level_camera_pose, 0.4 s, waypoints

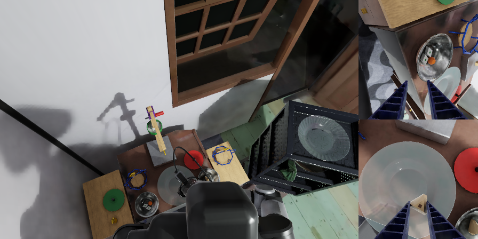R 6 1251 232, -34 86 37, 73 -1 68, 28. L -195 1245 24, -7 82 57, -11 -57 81, 34. Camera 1342, -1 89 46, 100 1 0
R501813308466586537573499568028 L451811256493582557489443581034

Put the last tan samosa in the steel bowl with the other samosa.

R540817312481586547592499539021 L451811256493582557489443581035
